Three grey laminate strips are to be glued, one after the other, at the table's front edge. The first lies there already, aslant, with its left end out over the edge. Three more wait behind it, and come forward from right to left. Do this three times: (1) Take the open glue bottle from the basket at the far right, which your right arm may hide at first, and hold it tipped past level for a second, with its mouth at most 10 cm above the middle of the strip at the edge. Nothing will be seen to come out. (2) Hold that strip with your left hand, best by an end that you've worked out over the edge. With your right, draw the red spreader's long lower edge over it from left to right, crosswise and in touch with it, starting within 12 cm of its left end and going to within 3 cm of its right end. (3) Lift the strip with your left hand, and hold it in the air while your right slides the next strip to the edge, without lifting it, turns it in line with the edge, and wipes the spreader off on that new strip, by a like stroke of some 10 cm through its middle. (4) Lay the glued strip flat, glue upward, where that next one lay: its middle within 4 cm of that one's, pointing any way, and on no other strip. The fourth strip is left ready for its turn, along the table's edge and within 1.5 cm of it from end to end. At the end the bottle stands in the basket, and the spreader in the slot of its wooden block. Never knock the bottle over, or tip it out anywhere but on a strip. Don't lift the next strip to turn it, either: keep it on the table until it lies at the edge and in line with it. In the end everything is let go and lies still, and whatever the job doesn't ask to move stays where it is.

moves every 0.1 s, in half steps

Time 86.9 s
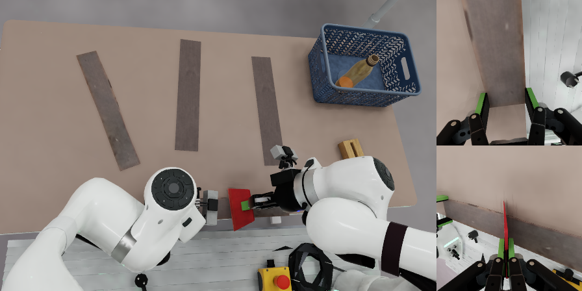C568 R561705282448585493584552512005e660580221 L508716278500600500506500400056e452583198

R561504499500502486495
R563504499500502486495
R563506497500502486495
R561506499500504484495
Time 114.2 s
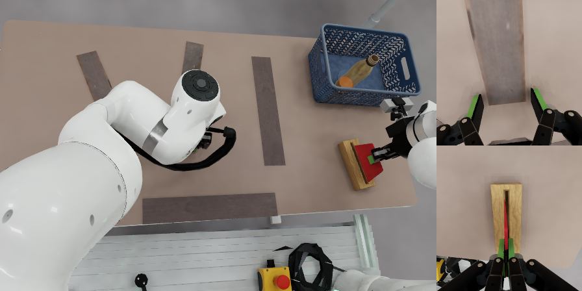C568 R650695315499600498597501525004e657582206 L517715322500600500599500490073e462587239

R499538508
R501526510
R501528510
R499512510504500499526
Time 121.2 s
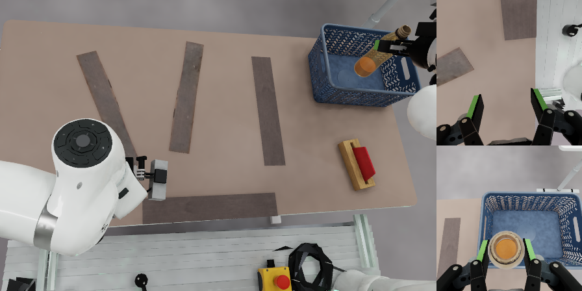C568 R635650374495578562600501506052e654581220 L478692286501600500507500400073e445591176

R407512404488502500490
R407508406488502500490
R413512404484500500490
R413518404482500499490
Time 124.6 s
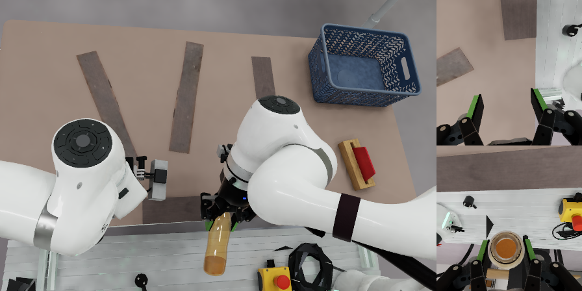C568 R539691266488584447599512497052e637585241 L478692286501600500507500400073e445591176

R495514491449500505490
R497514492449500503490
R497510492449498503490
R497508495457498504490
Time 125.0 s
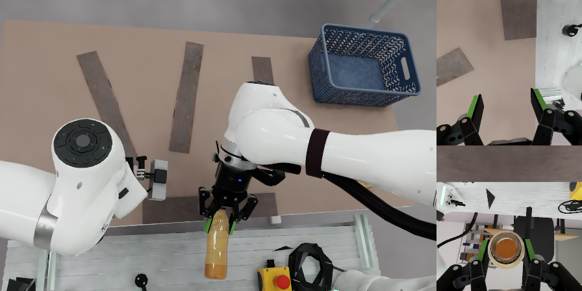C568 R539694264486558420599512492052e633592259 L478692286501600500507500400073e445591176

R498508498465500503490
R499504496478500501490
R499502496484498502490
R498500498492498501490
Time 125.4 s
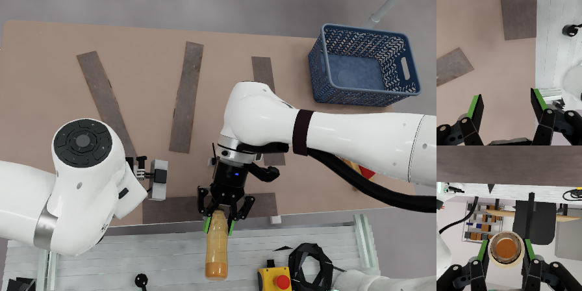C568 R539695264486545412599512490052e631598268 L478692286501600500507500400073e445591176

hold
hold
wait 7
R500498502508500499490
R499496504516500498490
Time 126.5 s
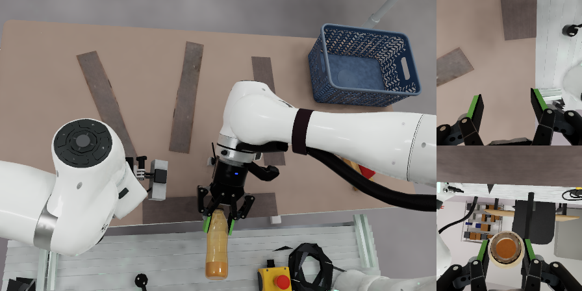C568 R539695264487547413599512491052e631598267 L478692286501600500507500400073e445591176

R499490504531502498490
R502490502537502497490
R503490505547500497490
R503490507551500497490
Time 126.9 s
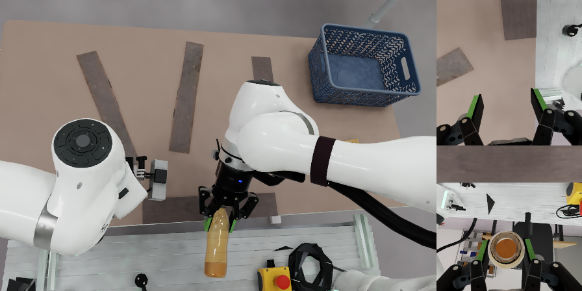C568 R539692266488571431599512495052e634589252 L478692286501600500507500400073e445591176

R501488508555502498490
R505488509553502496490
R506488513553500496490
R508488517553500496490
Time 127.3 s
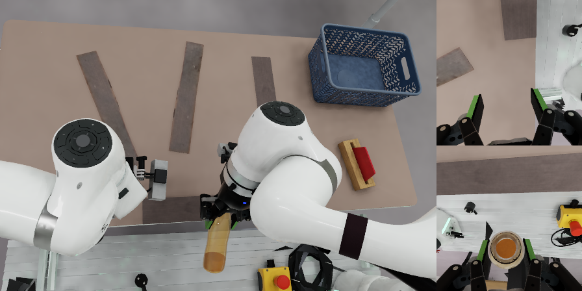C568 R539688268490593464599511500052e640583232 L478692286501600500507500400073e445591176

R534478545553500498490
R557468567551500497490
R580462590539502498490
R584464591529500498490
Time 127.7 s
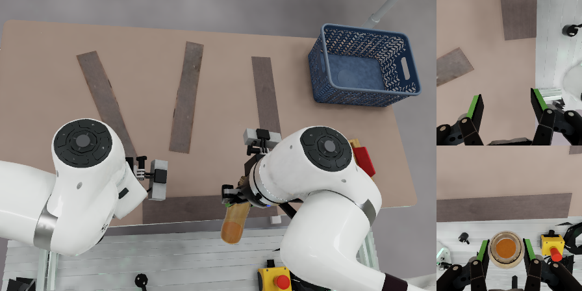C568 R552681283492600496600508502052e648581215 L478692286501600500507500400073e445591176

R585464597522500499490
R585462595524500500490
R584462591524500500490 L517508494500500500508
R586464591524500500490 L532514488500500500508
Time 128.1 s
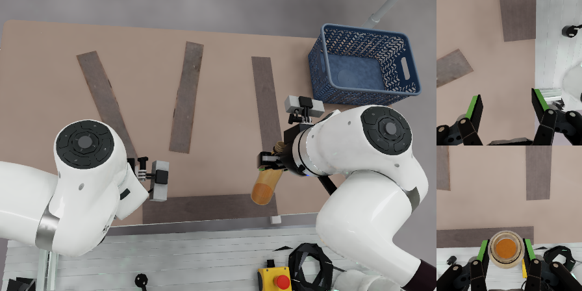C568 R570672303493599514600507503052e652582206 L480692286501600500507500400078e445591176

R585464595523498497490 L560528476502500502505
R585464595523498497490 L575534471
R583462593522500499490 L577544469
R585462593524500500490 L569550474
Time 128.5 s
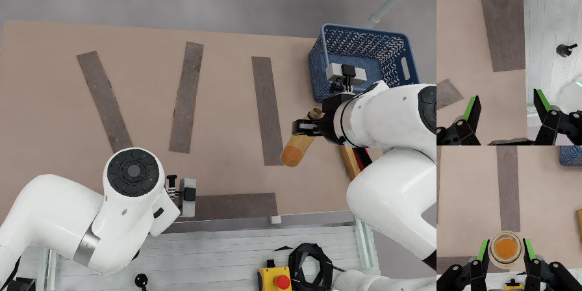C568 R588664323494595530600505504052e654583203 L494700279499600501507501400080e445590179

R583462593525498498490 L540546486
R583464593525498498490 L521536493
R585464593522500499490 L502516500
R585466595522500499490 L502504500
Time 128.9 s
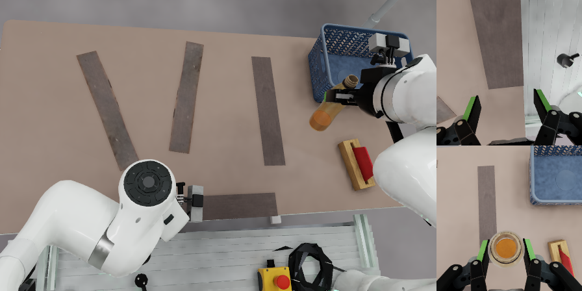C568 R606655343495588546600503505052e654583204 L498706278500600501507501400080e446588183

R585472595520498499490
R585478597518498499490
R591484596516500498490
R591488596516500498490
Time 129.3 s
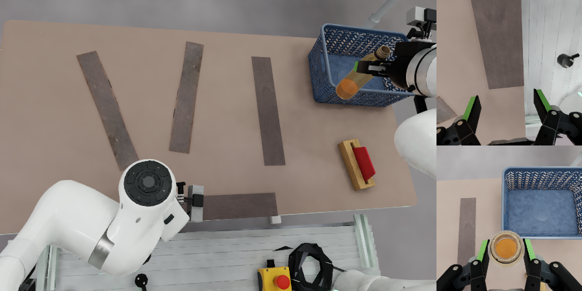C568 R625650363496582558600501505052e654581212 L498706278500600501507501400080e446588183

R591496594512498498490
R593500596512498500490
R584522589510500499490
R575544580510500499490
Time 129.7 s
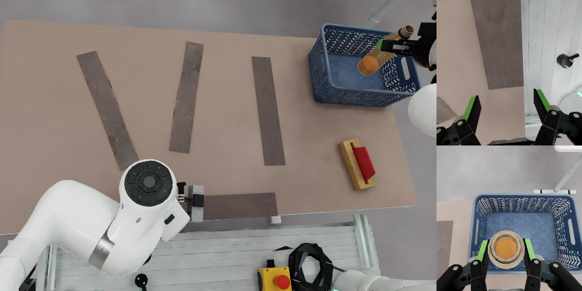C568 R644653381497577564600500505052e655581227 L498706278500600501507501400080e446588184

R536590544
R510616516
R490620497
R500602500
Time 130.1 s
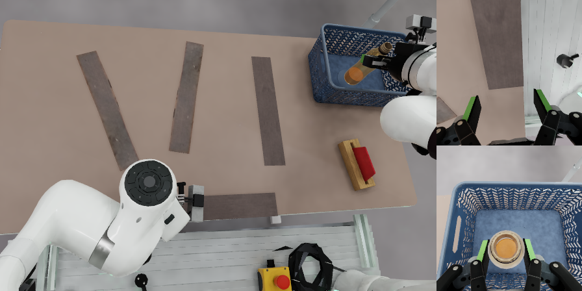C568 R647676384497576565600500506052e655582240 L498706278500600501507501400080e446588184

R505572505
R502556502
R500534502
R502526500
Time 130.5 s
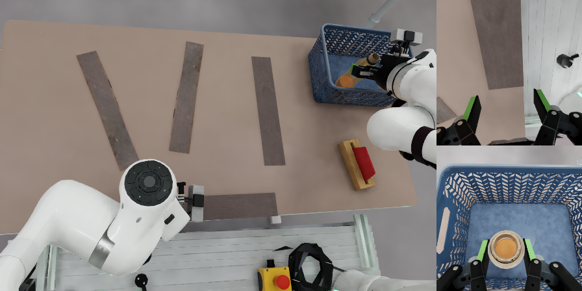C568 R647687385497576565600500505052e655584247 L498706278500600501507501400080e446588184

R504512503500500500536
R502504500500500500536
R500500500500500500536 Le509502495
R502502498500500500528 Le509502495
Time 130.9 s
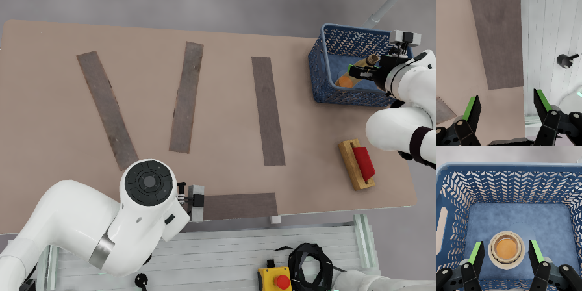C568 R647688385497576565600500505073e655584248 L498706278500600501507501400080e447588184

R502502498500500500518
R502502498500500500509
hold
hold
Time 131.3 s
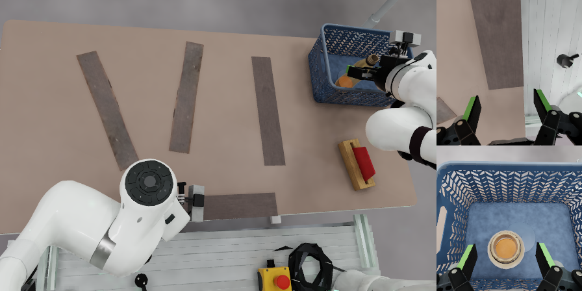C568 R647688385497576565600500505087e655584248 L498706278500600501507501400080e447588183

hold
hold
hold
R499484490 L500516500
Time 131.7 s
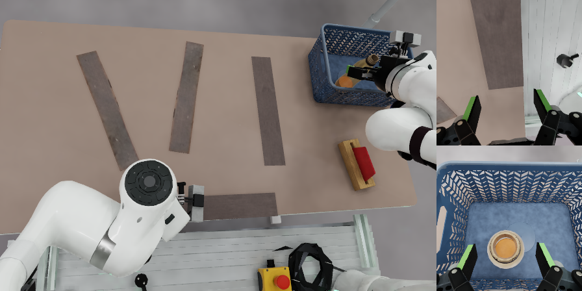C568 R647688385497576565600500505087e655584247 L498706278500600500507501400080e448587184

R501470478 L498532500
R503446452498498500460 L500546502498498498500
R503434436494498499460 L501548504
R501450399478494499460 L501536504
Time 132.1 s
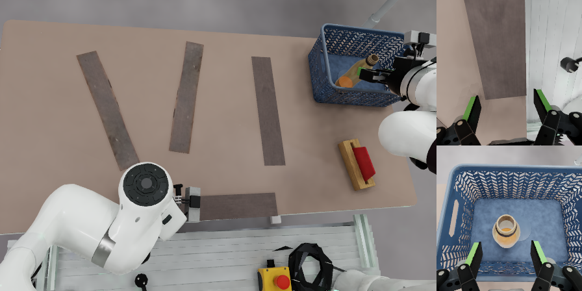C568 R648677374496578563600499507069e656581232 L498714278500600499508499400080e450585189

R504476373462490495460 L502526502
R506490361454488493466 L502512502502500500493
R505490367454490493476 L502506502502500500493
R507494368453490493487 L502502502500500500490
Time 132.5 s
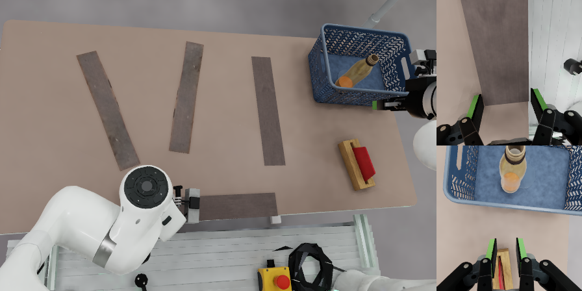C568 R649675345496594534599498516031e658582210 L498717278500600500508500400072e451585192

R505492367454488493500 L500502500500500500495
R507504372456488494500e499512453 L500502500500500500490
R508522378459490492500e497510467 L502500500500500500494
R505554422473494494500 L500500500500500500460
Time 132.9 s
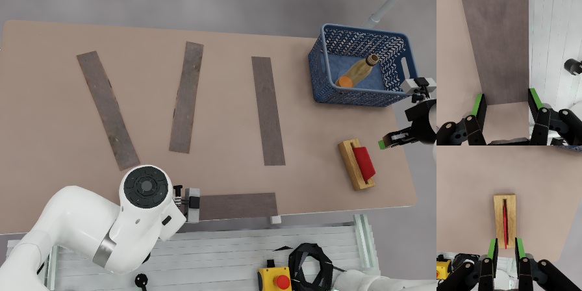C568 R649678319499600504597500524029e659584201 L498717278500600500508500400064e451585192

R504572460486496498500 L500500498500500500460
R503566490 L500500498500500500460
R502546500 L500500498500500500460
R501514506
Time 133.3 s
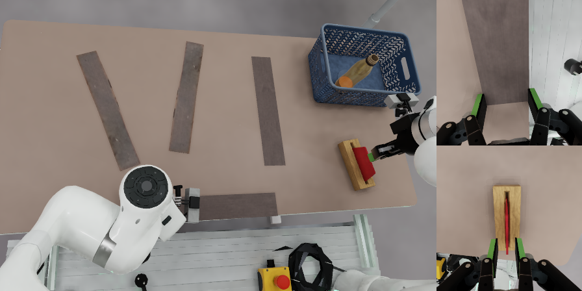C568 R650689316500600500597500525029e659583203 L498717278500600500508500400064e451585192

R502504500
hold
hold
hold
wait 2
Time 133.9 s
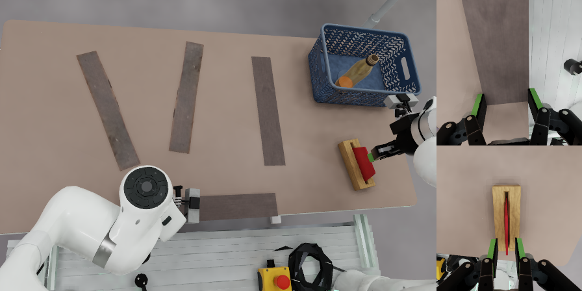C568 R650690316500600500597500525029e659583204 L498717278500600500508500400064e451585192

R500516500
R502532500500502498500
R502546502
R502548502
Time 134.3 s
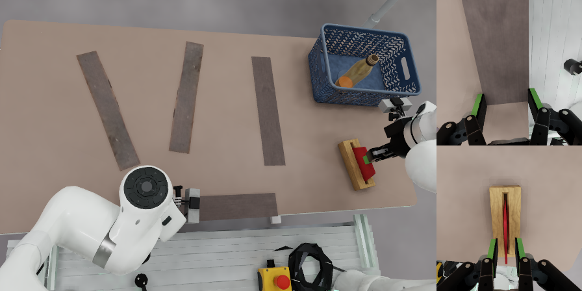C568 R650696316500600500597500525029e658582206 L498717278500600500508500400064e451585192

R500540502500500500470
R500532502500500500470
R500516502500500500473
R500504500500500500484
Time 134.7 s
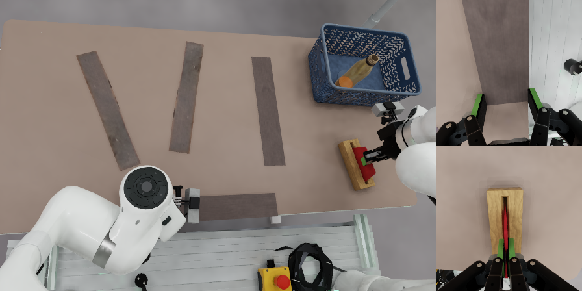C568 R650701316500600500597500525005e658582210 L498717278500600500508500400064e451585192

R500500500500500500494
R500500500500500500495
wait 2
R500482500
R500464500
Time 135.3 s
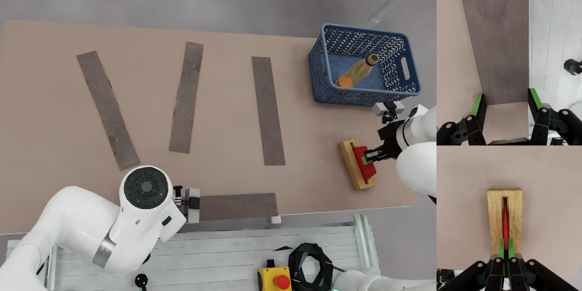C568 R650700317500600500597500525004e658582209 L498717278500600500508500400064e451585192

R495432495
R489416492
R441440473497502504496
R399474455497502508496
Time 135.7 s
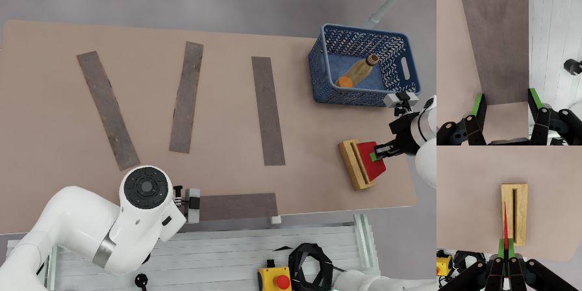C568 R642686313499600499597502524004e659584200 L498717278500600500508500400064e451585192

R377502446497502508496
R384500449499502508496
R384500449499502508496
R381502446499502508496
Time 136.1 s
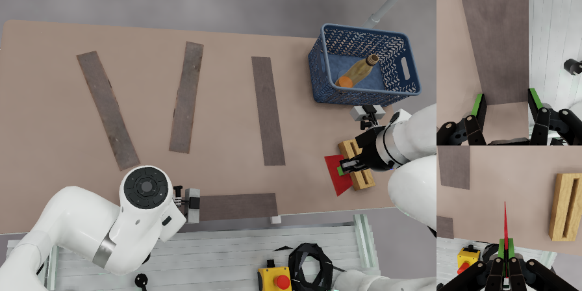C568 R617686302493600498597507524004e661585196 L498717278500600500508500400064e451585192

R382504448499502508496
R384504451499502508496
R382504452497502508496
R378504452497502508496
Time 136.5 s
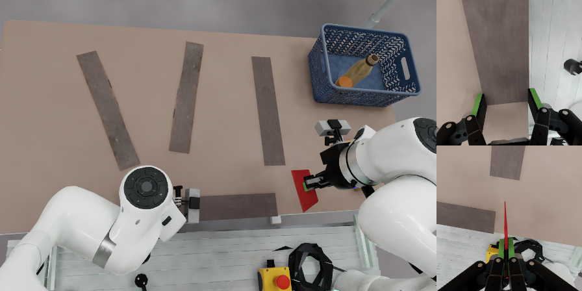C568 R592687291488599497597513523004e662585197 L498717278500600500508500400064e451585192

R377508458496502514496
R378514462495502520496
R377522470494502529496
R374528478491502535496
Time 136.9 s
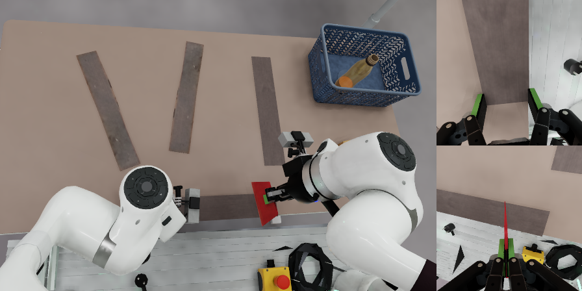C568 R566689283471596493593530521004e658583206 L498717278500600500508500400064e451585192

R375536486490500543496
R376540492489500547496
R385538497491502547496
R393534497492500543496
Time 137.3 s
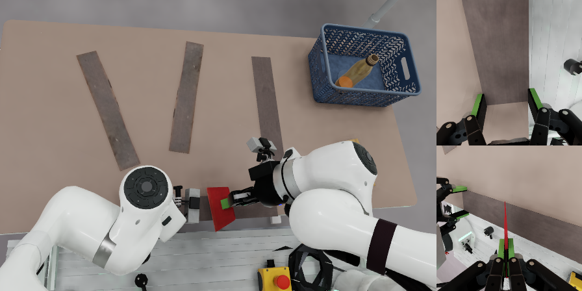C568 R542697281443581486579559517004e650581223 L498717278500600500508500400064e451585192

R413528497494500527496
R427526500496500514496
R446520498
R456516498
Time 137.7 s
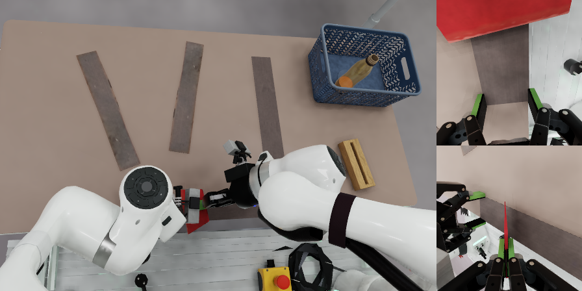C568 R528702280436575484573566516004e640583233 L498717278500600500508500400064e451585192

R480518501
R490516501
R498514502
R498512502
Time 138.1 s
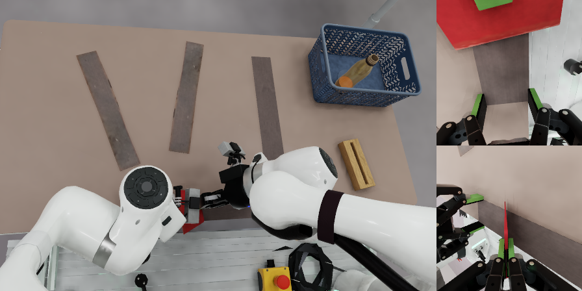C568 R526705280436575484573566516004e637584235 L498717278500600500508500400064e451585192

R498508502
R498504502
hold
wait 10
R512504500
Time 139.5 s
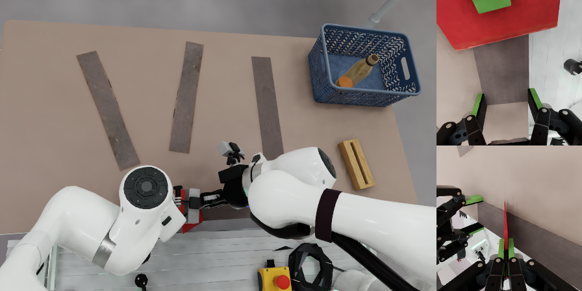C568 R526706280435575484573567516004e637584236 L498717278500600500508500400064e451585192

R524504501500502498495
R542504502501504494495
R554502502503504490495
R559502500502502488495
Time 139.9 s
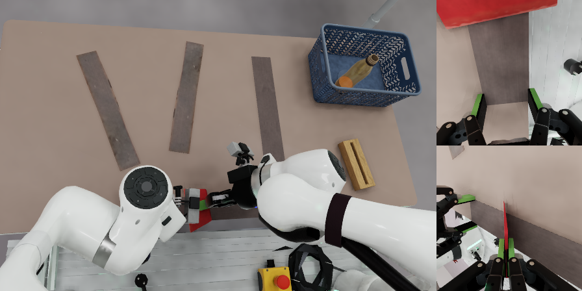C568 R532706281437577487575564515005e640583233 L498717278500600500508500400064e451585192

R561502501502502486495
R560502503500502486495
R563502501500502486495
R563504501500502486495
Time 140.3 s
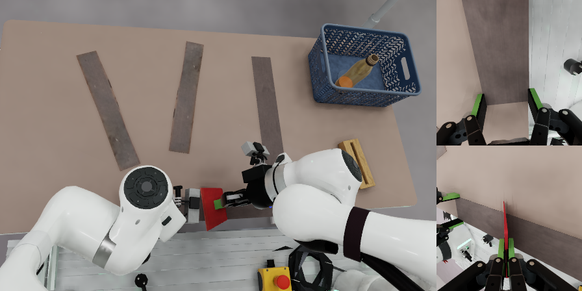C568 R543705282444582489581557514005e646581227 L498717278500600500508500400064e451585192

R563504501502502486495
R561504501502502486495
R563504501500502486495
R563504501500504486495
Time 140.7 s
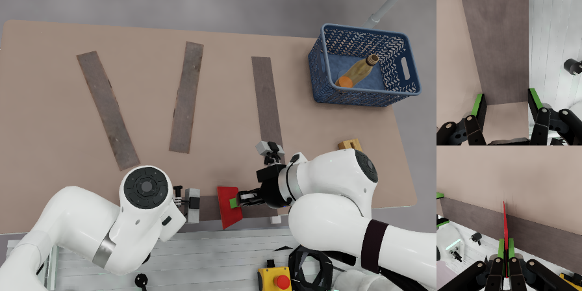C568 R553705283450586492585550513005e651581222 L498717278500600500508500400064e451585192

R564504501500504486495
R563504499500502486495
R563504499500502484495
R563504501500504484495
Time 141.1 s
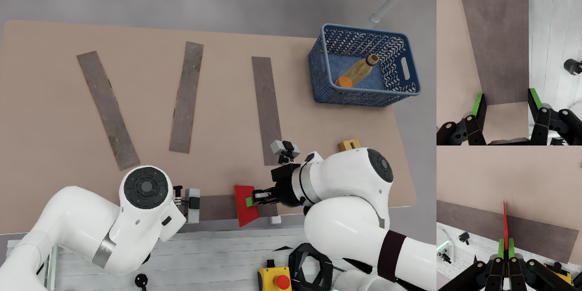C568 R564704284458591493590543511005e656581215 L498717278500600500508500400064e451585192

R563504499502504484495
R563504499502502486495
R563504499500502486495
R563504499500502486495
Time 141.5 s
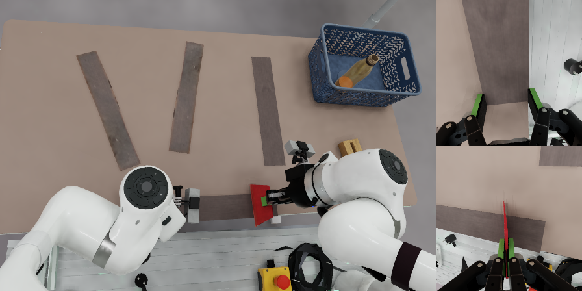C568 R574704285466594496593535510005e659582209 L498717278500600500508500400064e451585192

R563504501500504484495
R559504498500504486495
R500500500500500500495
R500500500
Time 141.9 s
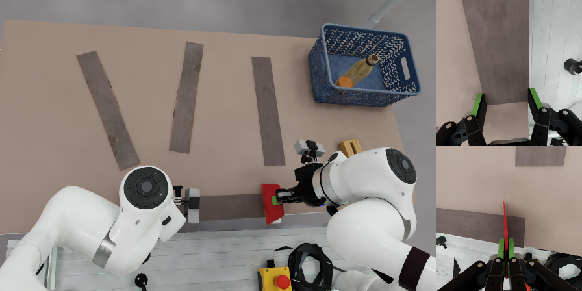C568 R579704285469595496595531509004e660583205 L498717278500600500508500400064e451585192

R490500499
R506500499
R507500497
R505482497
R503464496
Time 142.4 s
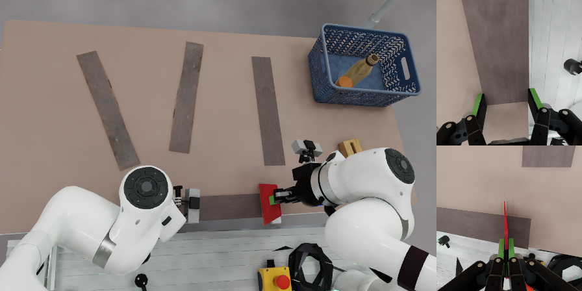C568 R578702285468595496594532509004e660582206 L498717278500600500508500400064e451585192

R463464493499498508495
R427482489495494518495
R389504486494492525495
R376506492494492529495
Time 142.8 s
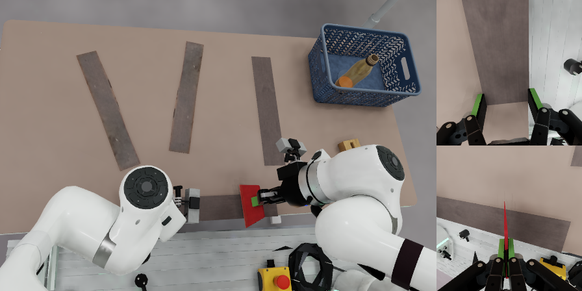C568 R561699283456590492589544513004e657581213 L498717278500600500508500400064e451585192

R369500487495492532495
R370500487495492532495
R384502489496492528495
R396502493496494526495
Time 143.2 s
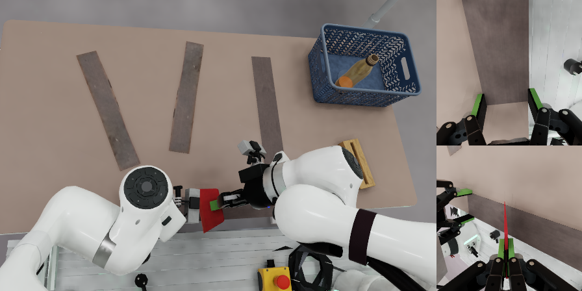C568 R535701280440578486577562516004e645581228 L498717278500600500508500400064e451585192

R428510498498496516495
R452520497499498508495
R478518497
R488508498
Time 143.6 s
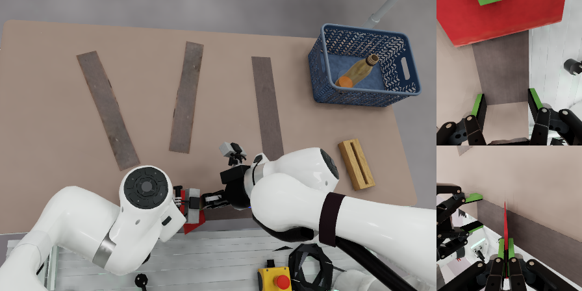C568 R527705280436575485574566516004e638583235 L498717278500600500508500400064e451585192

R498504500
R498506500
hold
hold
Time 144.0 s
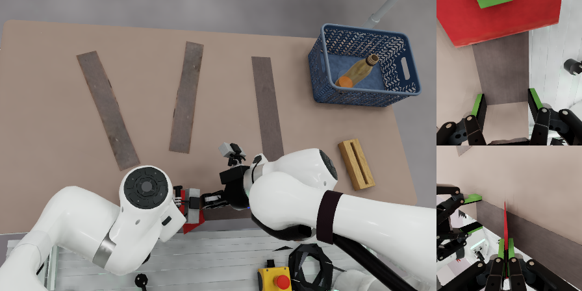C568 R526706280435575485573566516004e637584235 L498717278500600500508500400064e451585192

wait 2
R512502500500502498496
R524502500
R538502502501502494496
R544502502501502494495
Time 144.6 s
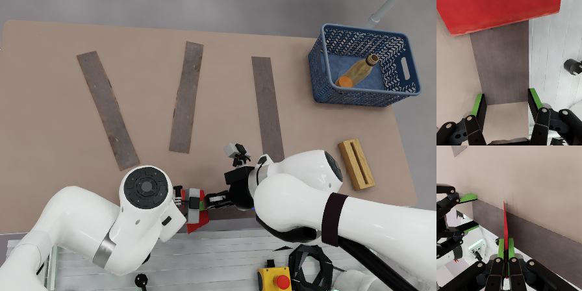C568 R530706280437576486574565515005e639583234 L498717278500600500508500400064e451585192

R542502502501502492495
R542502500501502492495
R544502500501502490495
R546502503501502490495
